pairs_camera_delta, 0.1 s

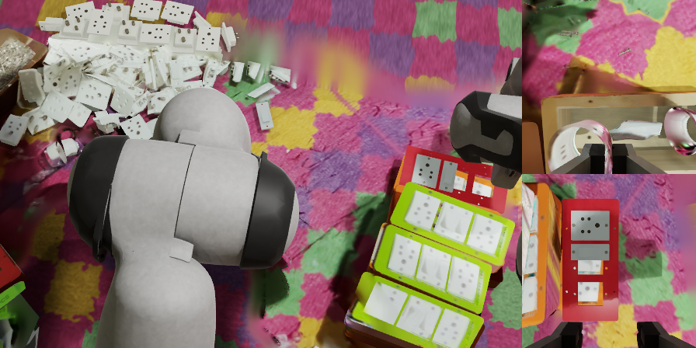R 405 -48 1289, 0 42 91, 26 -88 40, 39. L -106 30 1354, -1 43 90, 95 -27 14, 5. Camera 1318, 0 -42 -91

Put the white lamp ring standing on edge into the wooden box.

R: position x=+0 y=+0 z=+0 grip=+1 | L: position x=-1 y=+14 z=+16 rotation rx=+0.4 ry=-0.5 rz=-2.5 grip=-5
